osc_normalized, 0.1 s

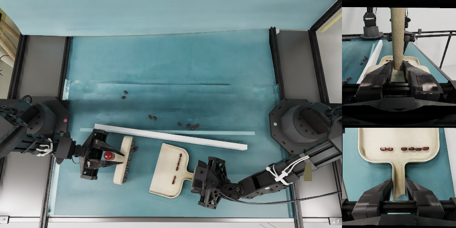R -187 -95 19, 12 50 -85, 97 -26 -1, 25. L -127 155 111, -17 -98 9, -99 17 0, 18. Camera -162 14 795, 25 -2 -97, 1 -100 3

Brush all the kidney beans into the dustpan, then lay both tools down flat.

[-0.002, 0.000, 0.000, 0.000, 0.000, 0.000, 1.00, -0.019, -0.079, 0.000, -0.028, 0.005, -0.049, 1.00]
